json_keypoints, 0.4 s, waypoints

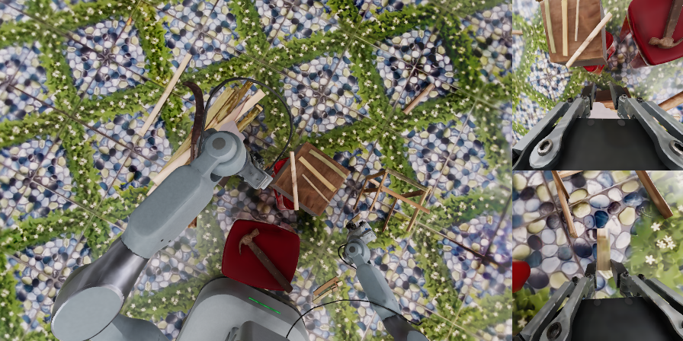R 559 -285 55, 39 -17 -91, -39 -92 0, 25. L 557 287 540, 6 -28 -96, -96 23 -12, 28. Camera 509 282 1317, 6 2 -100, 44 -90 1
{"right": {"points": [512.5, -264.8, 164.3, 567.5, -264.1, 55.3, 549.9, -305.3, 55.4]}, "left": {"points": [550.1, 320.5, 654.8, 533.9, 292.6, 536.8, 580.0, 281.5, 542.7]}}

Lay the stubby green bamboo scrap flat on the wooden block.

{"right": {"points": [502.6, -238.6, 297.8, 552.5, -220.3, 188.9, 553.1, -254.5, 188.8]}, "left": {"points": [550.0, 320.5, 654.7, 533.6, 292.9, 536.6, 580.3, 281.6, 542.6]}}
